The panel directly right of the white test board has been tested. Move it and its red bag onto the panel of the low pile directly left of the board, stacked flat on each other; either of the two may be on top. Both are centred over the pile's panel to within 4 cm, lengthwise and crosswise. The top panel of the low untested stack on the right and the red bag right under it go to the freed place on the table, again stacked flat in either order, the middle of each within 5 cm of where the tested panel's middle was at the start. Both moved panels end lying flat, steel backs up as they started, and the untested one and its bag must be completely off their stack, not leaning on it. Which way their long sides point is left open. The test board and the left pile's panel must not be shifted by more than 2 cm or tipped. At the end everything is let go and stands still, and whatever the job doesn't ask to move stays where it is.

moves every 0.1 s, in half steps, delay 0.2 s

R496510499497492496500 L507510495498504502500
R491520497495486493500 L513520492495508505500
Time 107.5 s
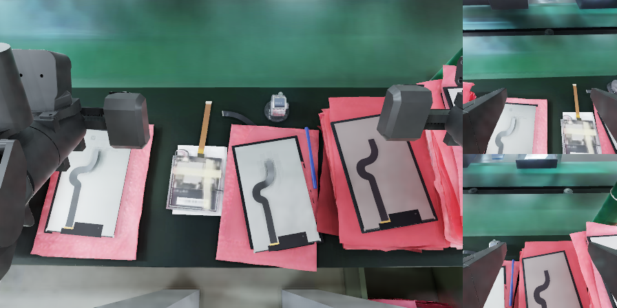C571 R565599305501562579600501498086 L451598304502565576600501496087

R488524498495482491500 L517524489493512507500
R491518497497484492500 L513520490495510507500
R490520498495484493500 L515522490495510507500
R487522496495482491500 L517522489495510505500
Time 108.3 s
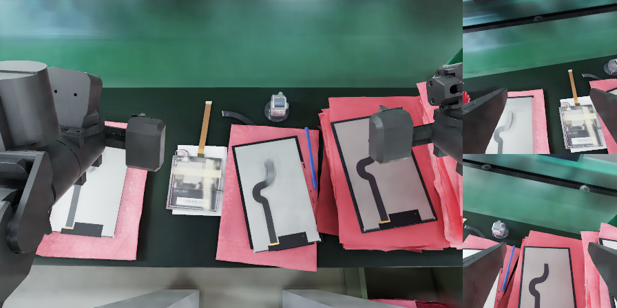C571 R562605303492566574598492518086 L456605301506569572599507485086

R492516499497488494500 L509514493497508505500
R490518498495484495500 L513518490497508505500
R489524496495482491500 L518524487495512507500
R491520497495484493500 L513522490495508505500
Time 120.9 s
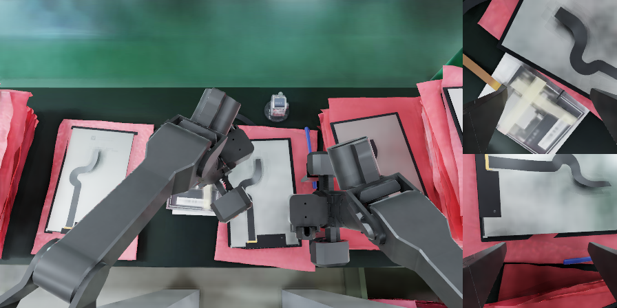C571 R533657277469592524500475597086 L492657293516597515552505415086

R503498477505502505500 L504498528491500497500
R503498481505502503500 L504498524493500497500
R503500481505502503500 L506498523491500497500
R503500481505502503500 L506498525491500497500
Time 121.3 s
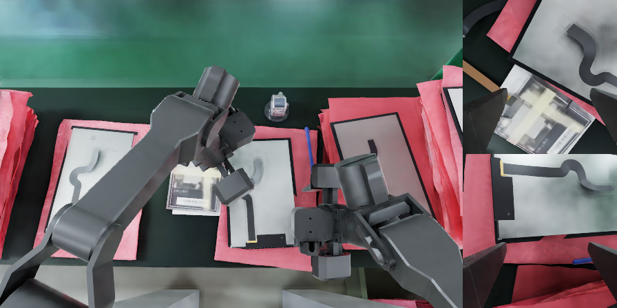C571 R533657272465590527502472596086 L494657299518598509552498415086

R505502477505502505500 L506496525491500497500
R505502477505502505500 L504496528491500495500
R503500479505502503500 L504498528491500495500
R504498483505504503500 L506498523491500497500
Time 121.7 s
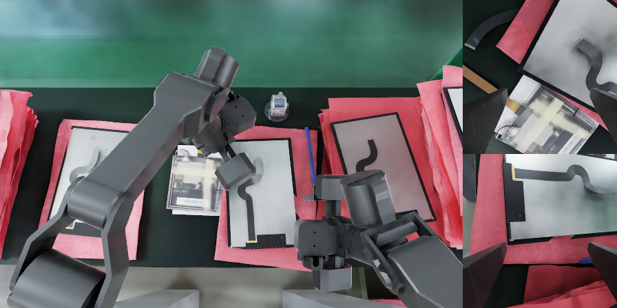C571 R533657268462587530503469595086 L495656304521598504552492415086

R504500485 L503500520492500499500
R506500485503502504500 L503500518494500499500
R504500487 L505498517495500497500
R504500489504502501500 L502498516495500497500
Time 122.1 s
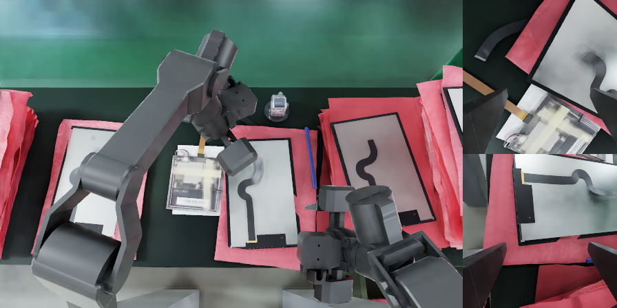C571 R533657264459585533506467594086 L496656309523597498552486416086

R504500489 L502500514494500499500
R504502489502502502500 L502500514
R503502491 L502500512496500499500
R505502493502502502500 L502498510
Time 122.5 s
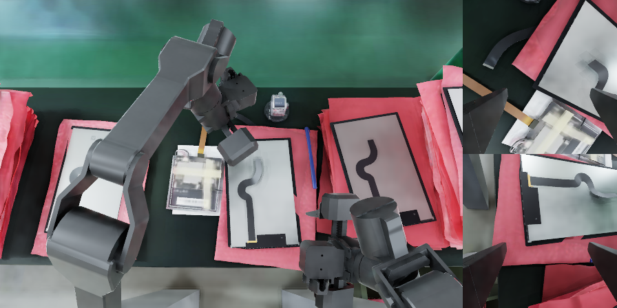C571 R533656262457584534507465593086 L497656312524597495552483416086

R503500493 L502500510496500499500
R505502493 L501500508
R503500493502502500500 L501500508
R505502493 L501500508498502498500
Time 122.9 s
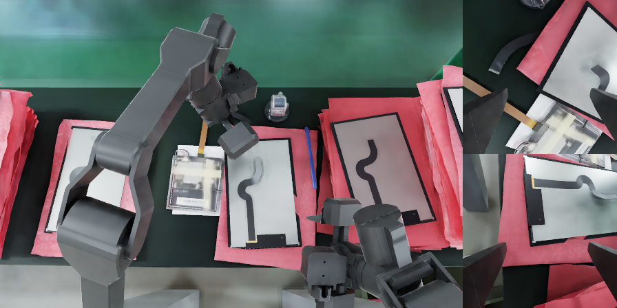C571 R533656260456582535507464593086 L497655314525596493552480417086

R503500495502502502500 L501500508
R503500495 L501502508496500499500
R503502493 L501500508
R503502493502502500500 L499500508496500501500
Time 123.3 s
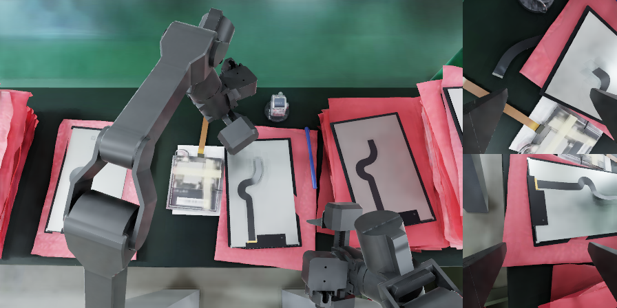C571 R533656259455581536508463593086 L498655316527596492551478417086

R505500495 L501500508
R505502493 L501498508496500499500
R503502495502502500500 L499500506
hold
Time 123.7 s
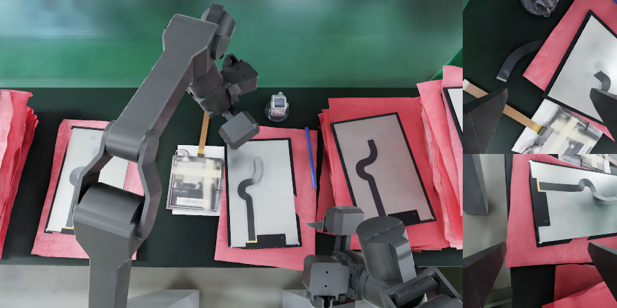C571 R533656257454581537509463592086 L498655318527596490551477417086

R504502501 L498504498
R504502501
R504500501
hold
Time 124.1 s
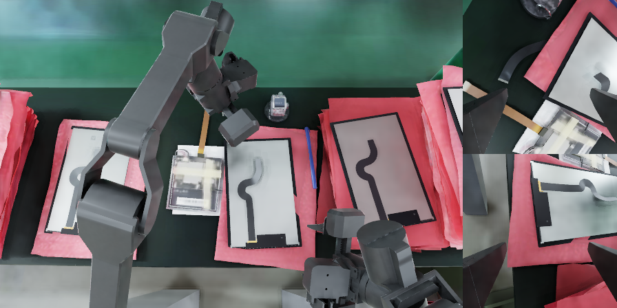C571 R533656257454580538509462592086 L498655318528595488551475418086

hold
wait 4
R504512497496502499500 L506508499
R507524495491504497500 L510516497
R507532493491506497500 L516520496500502500500
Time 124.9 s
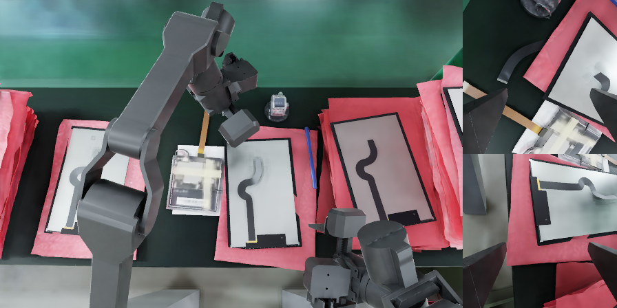C571 R533657257454580538510462592086 L498656318527595488551475418086

R507530493491506497500 L516520496
R507530491491506497500 L514520496500502500500
R505518495494504499500 L512514498
R502522500491504495500 L508516499
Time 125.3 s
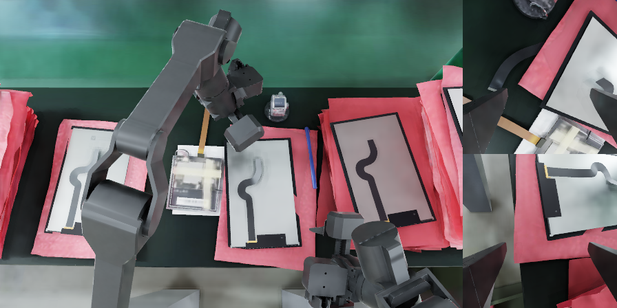C571 R535662255457583535513467594086 L501659317527595488550475417086

R500526502489502492500 L506520501
R500528502487502492500 L504520501
R501516508491502495500 L505514495
R500506512 L506506489
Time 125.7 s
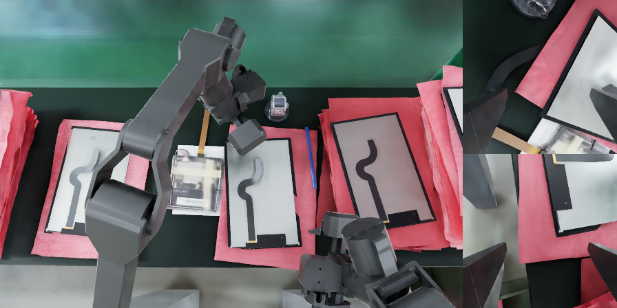C571 R535667255461587530514473595086 L502663317527595488550475417086

R500502512 L508502485
R501500508 L509500482
R501500506 L510500484
R499500504 L506500489
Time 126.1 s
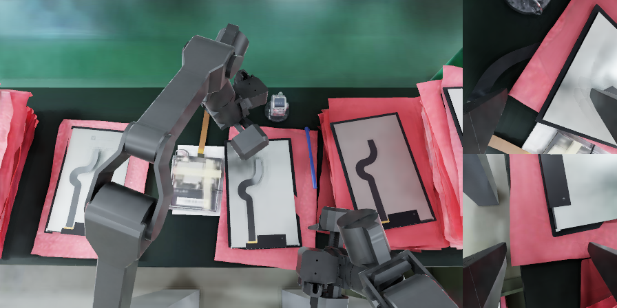C571 R536668257463589528514475596086 L503664315527596488550475417086

L506502489
R500498502 L508502487
R501498504 L508500485
R501498504 L508500485
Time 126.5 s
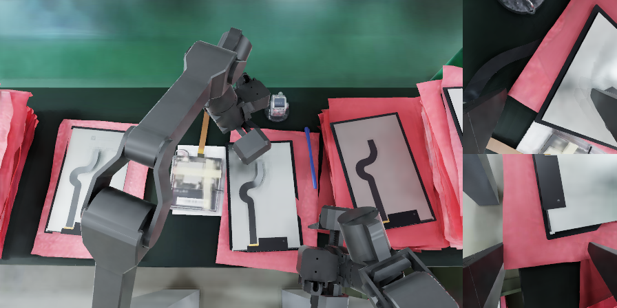C571 R536669257463589528514476596086 L504664313527596490550477417087

R499498504 L506500489
R499498504 L509502491
R499496504501500504500 L507496493498502502500
R499496504503500506500 L507492493499502504500
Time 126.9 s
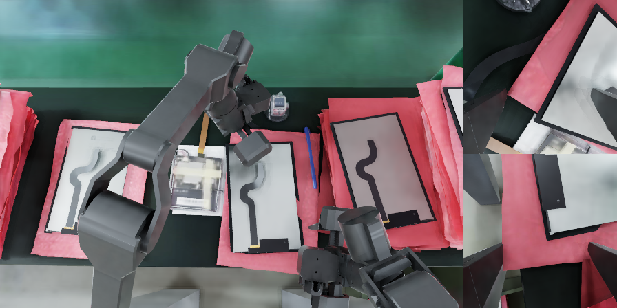C571 R536669257463589527513477596086 L504664313526596491551478417088

R501496504503500508500 L507490493499502504500
R500496502503500506500 L505492493499502504500
R501496504503500506500 L507490495499502504500
R499496504501500506500 L507492493499500504500
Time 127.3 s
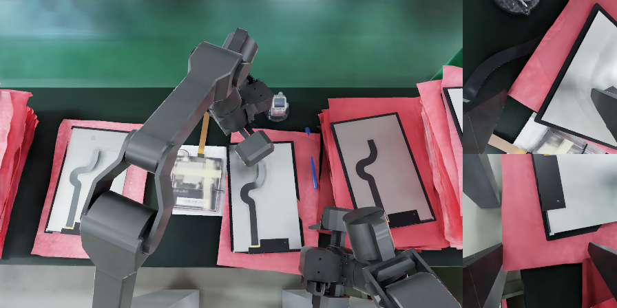C571 R536669257461588527515477596086 L505663313524597491551480416088

R499496504501500508500 L505492493499500506500
R499494504503500508500 L505494493
R498496502503500506500 L505490495499500504500
R499494504503500506500 L507490495499500506500
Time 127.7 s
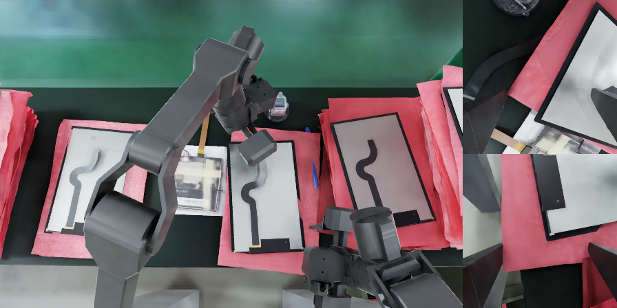C571 R536669257457586527516477596086 L505661312519598492551483416088

R501494504503500506500 L507490495499502506500
R499494504503500508500 L505492495
R498496502 L505496495
R498496502 L505500495
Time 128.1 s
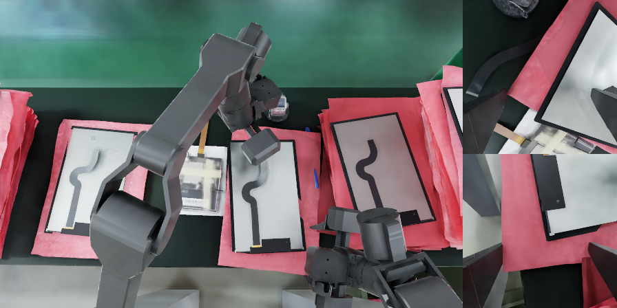C571 R536668257454584528517477596086 L505659312515598492552485416088

R499496504 L505500495
R499498504 L505500495
R499496504 L505500495
R501496504 L505500495
R501496504 L503502495
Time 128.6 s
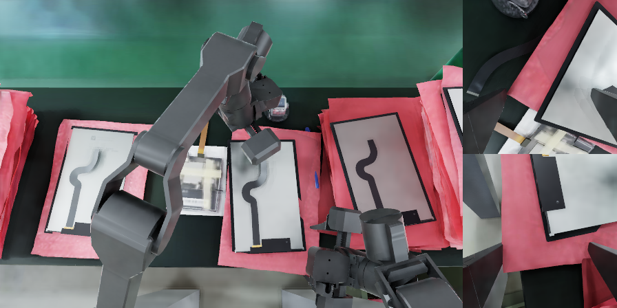C571 R536668257453583528517477596086 L505659312515599492552485416088

R499496504 L503502495
R499496504 L503500495
R499496504 L504498497
R499496504 L503500495
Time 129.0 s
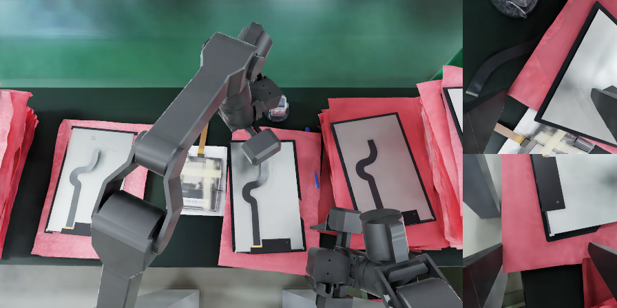C571 R536668257453583528517477596086 L505659312515599491552485416088

R499498504 L503500495
R499496504 L501500496
R499496504 L504500497
R499496504 L504500497
R487494506 L491498497498500502500
R475492508 L480496499
R469492509 L474494500
R471492508 L474494500
R471492508501500504500 L475496498
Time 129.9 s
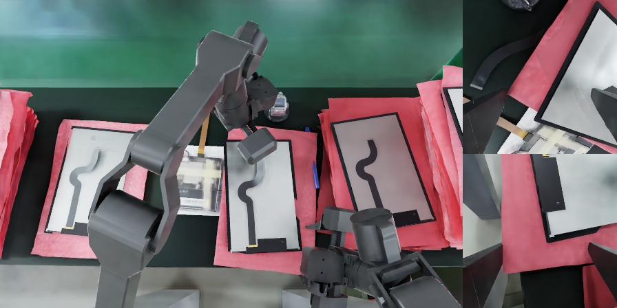C571 R533668257453583528517477596086 L502659313514599491552485416088

R471492508 L476494500500500502500
R477492508 L484496498
R477488508502500498500 L482496499500502498500
R477486508 L477498497497502494500
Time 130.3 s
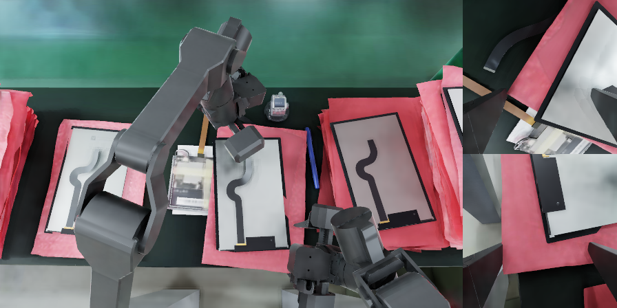C571 R528667258451583528517478596086 L497658313513599491552486416088

R473484508501500494500 L474496502497502494500
R476488504499500492500 L471496506499500496500
R474486504499498492500 L470494505499502496500
R476488504499498494500 L470496503499502494500
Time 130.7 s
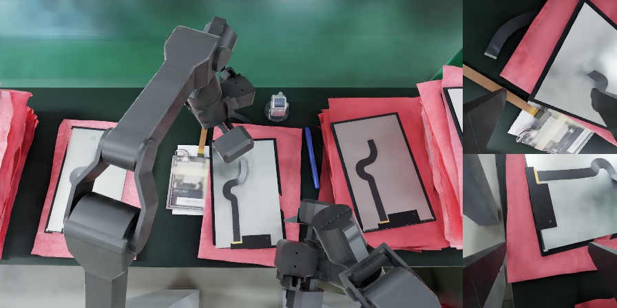C571 R522664260453584529516476596086 L493657312516598488551481416087

R476490502499498494500 L470496505
R480492501499500492500 L474496504499500496500
R478492503497500494500 L474498504
R476494504497498496500 L470498503500502498500
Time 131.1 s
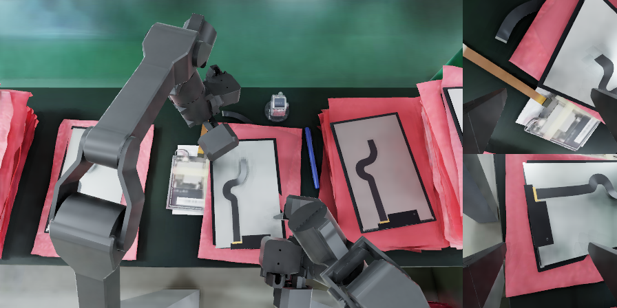C571 R517662261457586529514475596086 L487656312519597487550479416087

R476496502499498496500 L466500503500504500500
R476496502499498494500 L468498503
R476496502 L470500503500502500500
R476496504499500496500 L470500503498502500500
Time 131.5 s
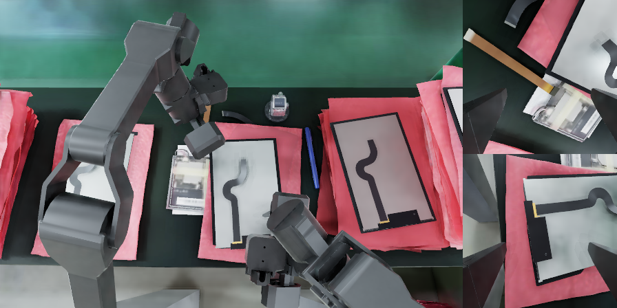C571 R512660262459587528512475596086 L482656313521597486548478415087

R475494506499500496500 L466498505498504500500
R478496503 L470498505
R478498501499498496500 L472498502500502502500
R478500501 L470502501501502504500
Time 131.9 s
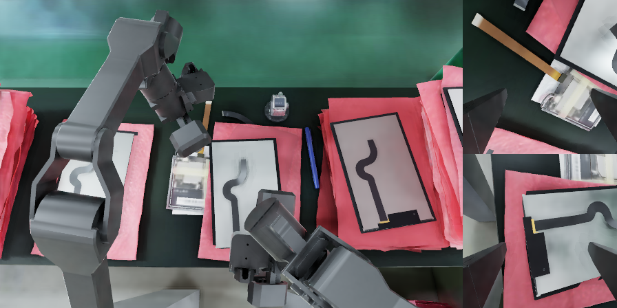C571 R507659262462588528512475596086 L476656313521597485546476414087

R476500502500496498500 L467502499501504506500
R476500504 L468500501501504506500
R476500502 L468500501499504506500
R478502501498498498500 L470498501499504506500
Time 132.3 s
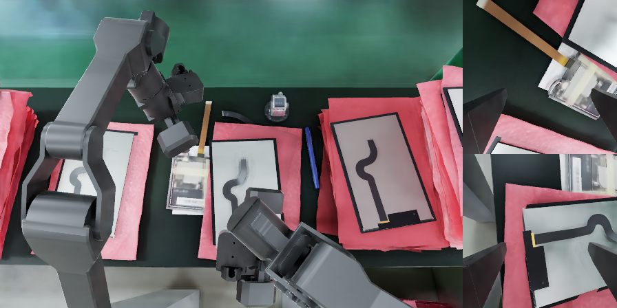C571 R503659263462589527510475596086 L471656313519597484544477413087

R476500502 L468498501501504506500
R478500503500498500500 L470498501501504504500
R478502501 L470500501501504504500
R476500502500496500500 L470500501501504504500
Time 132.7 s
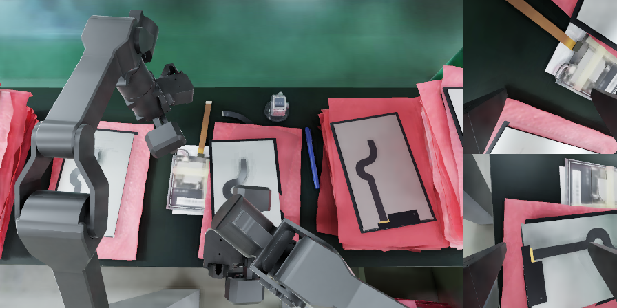C571 R498659264462589526509475597086 L465656313515597483542478412087

R476500504 L468502501499504506500
R476500502 L470500501499504506500
R476500504 L468500501501504506500
R476500504500498500500 L468502501501504506500
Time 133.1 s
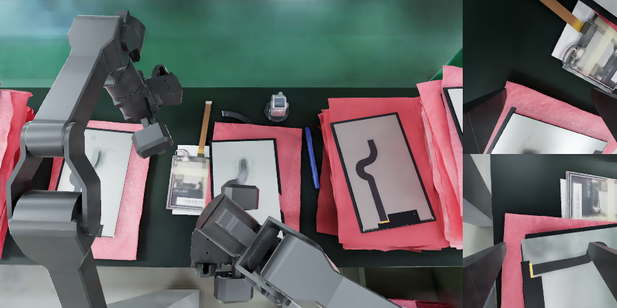C571 R493659264461589526507475597086 L459656312512598482540479411087

R474498502 L468500501
R480502501500496498500 L470498501499502504500
R478500503 L470500501499504506500
R478502503 L470500501501504506500
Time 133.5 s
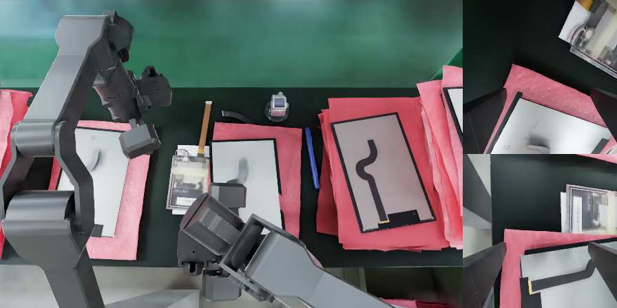C571 R488658265461588525506475597086 L453656312509598482539480410087

R476500502498498500500 L468500501501504506500
R478502501 L466500501501504506500
R476502502500498498500 L468498501501504506500
R476502502 L468500501
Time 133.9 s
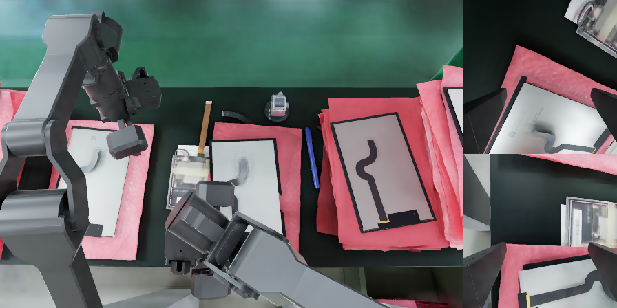C571 R483658265461589525505475597086 L447656312505598481537480409087

R476500502500496498500 L468502501501504506500
R480500503 L470500501501504506500
R480500503 L472500500499504504500
R478500503500498500500 L470500501501504504500
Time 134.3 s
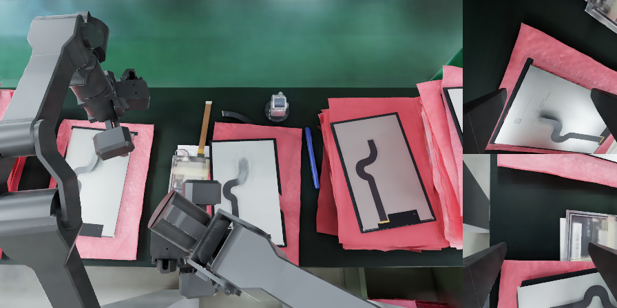C571 R478658266461589524503475597086 L442656311502598480534481408087

R476502502 L466498503501504506500
R476502502500498500500 L466500501501502506500
R476502502 L468500501501504506500
R476500502500496498500 L468500501501504506500
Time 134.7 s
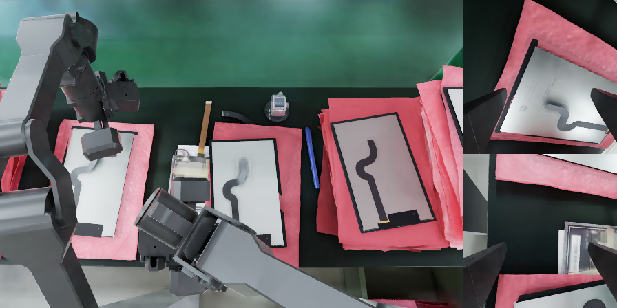C571 R473658267460589523502475597086 L436657311498598480532482407087

R476498504 L467500499501504506500
R478500501 L470500501
R478504501 L472502502501502504500
R476508502 L470504503
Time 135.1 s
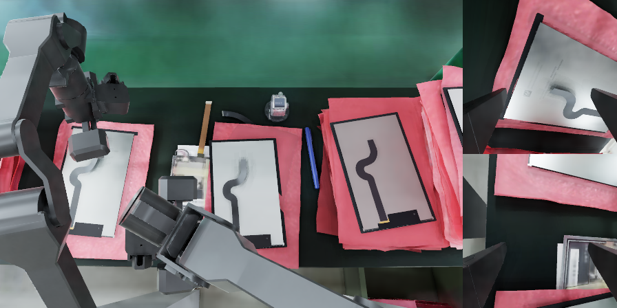C571 R468658267460589523500475597086 L430657311495598480530483406087

R474510502 L468506503
R474508502 L468506503
R474508502498498500500 L468506503
R474508502 L468506505
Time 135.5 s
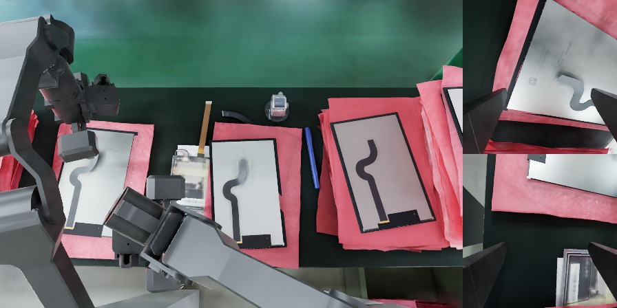C571 R463659268460589523500475597086 L425658311494598480530483406087

R474508500 L468506503500502502500
R478508501 L472506502
R478512501 L474510502
R478516499 L472514502
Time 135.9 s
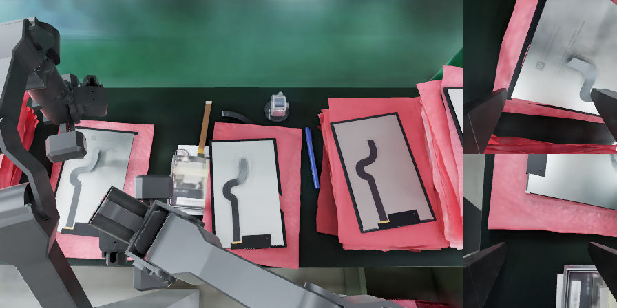C571 R457660268460589522499475597086 L419659311494598480529483406087

R480514503 L474514504
R488510500 L484510502
R496510499 L494506503
R501506492 L490504512
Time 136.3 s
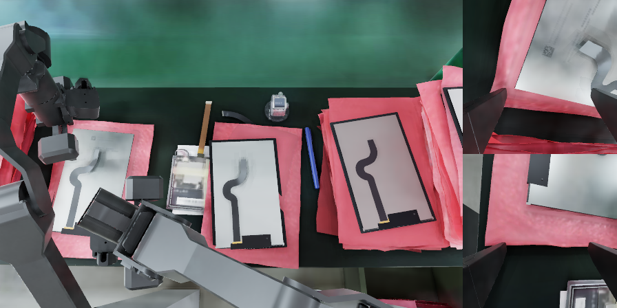C571 R453663268460589522499476597086 L415662311494598480529483406087

R502504488 L483500521
R502504488 L483498523
R506500485 L486498516
R509498480 L490490514
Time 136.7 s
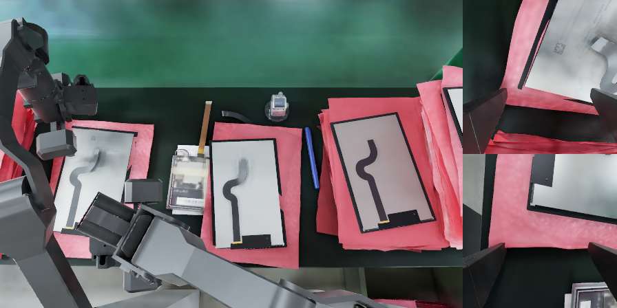C571 R453664267460589522499476597086 L413662314494598481529483406086

R514492488502498500500 L499482504502500502500
R516486496 L503474495504498501500
R518484499504500501500 L511476490504500499500
R518484499505500503500 L511474492506500499500
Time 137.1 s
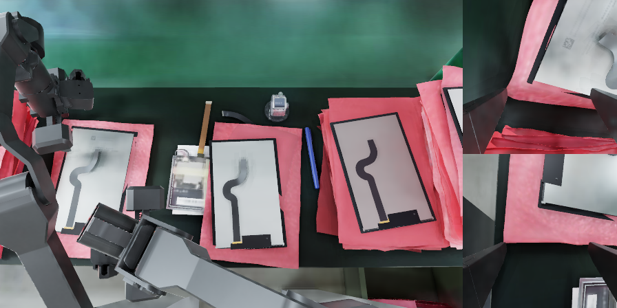C571 R454663264459589522499475597086 L412660316494598481529483406086

R520486497 L511474492506498499500
R518484497502498502500 L509472493506498499500
R512488498 L505480495
R510490500502498502500 L507482493504500499500
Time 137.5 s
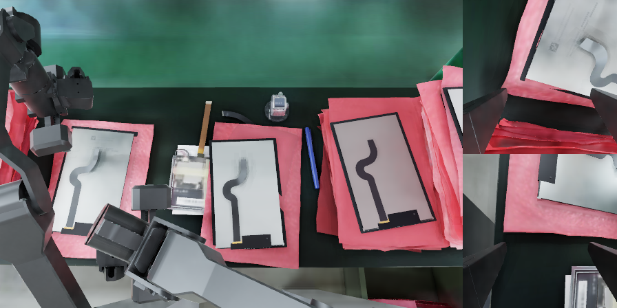C571 R458659264457587525499472596086 L414655314494599484529486405086

R510488502504500501500 L511478490506500499500
R512484500504500501500 L512476488508500499500
R512486498502498502500 L513474490508500499500
R508490501 L507482493
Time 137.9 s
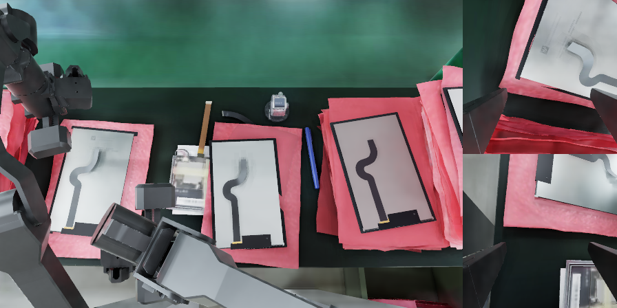C571 R460656264456586526499470595086 L416651312495599487529489405086

R508492499502498502500 L507482493504498499500
R508488501 L509480491
R512486500502500502500 L510476488506498499500
R512484500502500502500 L512476488506500499500
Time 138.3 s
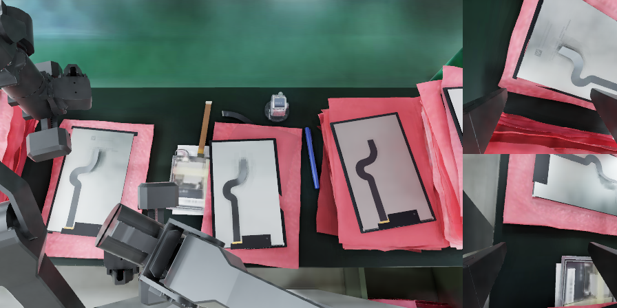C571 R461653264454585527499469595086 L418647311496599491529492405086

R508492501 L509482491
R508490499502498502500 L505482493504500499500
R510488498504498501500 L509478493506500499500
R512486500 L513474490508500499500
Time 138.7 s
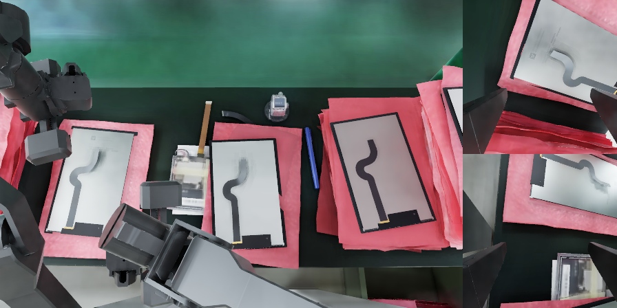C571 R462650264453583529499467594086 L421643309497600493529494404086

R512486500502498502500 L510476488506500499500
R508490499 L507484493
R508492499502498502500 L507484493504498499500
R508486501 L511478490506498499500
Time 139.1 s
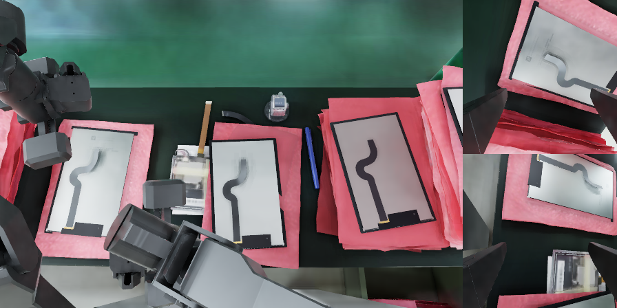C571 R464647265451582530499465594086 L423639307498600497529498404086

R512488500504500501500 L512476488
R510486500 L513474490506500499500
R508490501 L507482495
R504496501 L501492496
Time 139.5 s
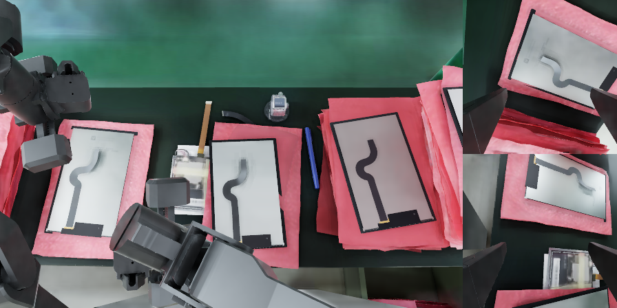C571 R466644265449580532499463593086 L425634305499600500529500404086

hold
hold
R502504498
hold
